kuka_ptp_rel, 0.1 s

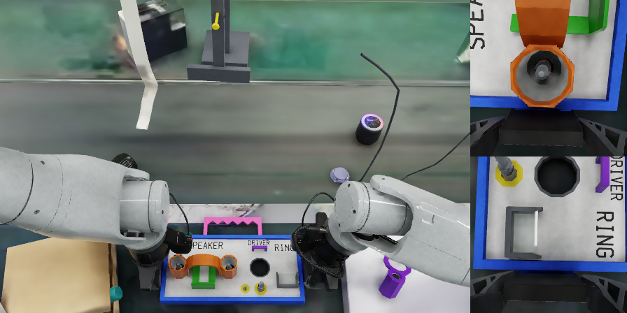R joints -13 -23 -1 -124 24 48 56, 309 -150 41, 0 26 -97, 100 0 0, 56. L joints 133 65 -112 -123 -78 31 -21, 309 156 41, 0 0 -100, -100 0 0, 56. Camera 0 11 855, 58 -1 -81, 0 -100 1

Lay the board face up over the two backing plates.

R: GRIP(21.3)
L: GRIP(20.7)
